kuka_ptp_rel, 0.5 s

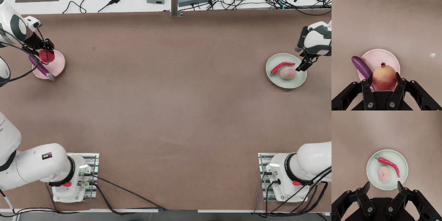R joints -11 8 -1 -133 0 142 -77, 510 -636 137, 0 1 -100, 90 -43 0, 89. L joints 20 33 -1 -100 1 131 3, 626 733 100, -1 0 -100, 24 -97 0, 74. Camera -28 31 1059, 30 3 -95, -1 -100 -3

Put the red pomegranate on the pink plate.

L: PTP_REL {A1 -0.19, A2 5.10, A3 -0.01, A4 0.65, A5 0.23, A6 4.37, A7 -0.32}
L: GRIP(34.5)
